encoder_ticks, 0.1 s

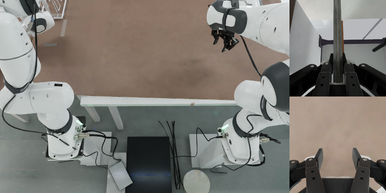R joints -22 -32 35 -155 22 127 51, 356 -321 99, 0 0 -100, -80 -60 0, 55. L joints 3 21 12 -129 71 88 120, 308 809 116, -57 82 -2, 1 3 100, 18. Camera -319 8 926, 43 3 -90, 3 -100 -2
1794,1679,2451,281,2295,3491,2632,55,2083,2286,2181,578,2860,3047,3410,18

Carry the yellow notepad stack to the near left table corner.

1794,1679,2451,281,2295,3491,2632,55,2119,2323,2198,617,2870,3092,3437,0
